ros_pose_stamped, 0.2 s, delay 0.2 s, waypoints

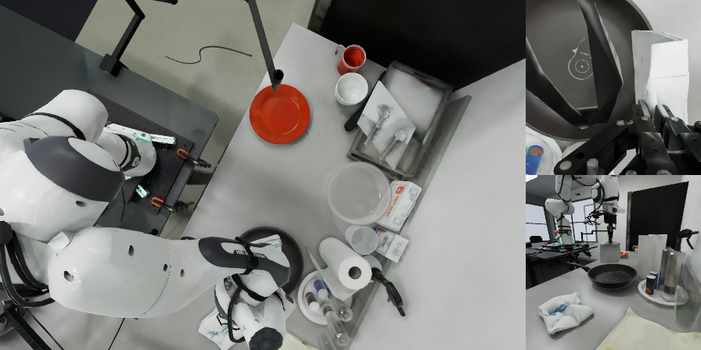R 572 -108 241, -10 13 -99, -54 83 16, 9. Camera 454 127 1080, -2 3 -100, 89 46 0
pose: {position: {x: 0.5719, y: -0.1084, z: 0.2408}, orientation: {x: 0.284, y: -0.956, z: -0.075, w: 0.029}}
gripper: {position: 0.0093}

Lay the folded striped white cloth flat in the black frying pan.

pose: {position: {x: 0.5914, y: -0.1207, z: 0.1889}, orientation: {x: 0.272, y: -0.958, z: -0.085, w: 0.022}}
gripper: {position: 0.0000}
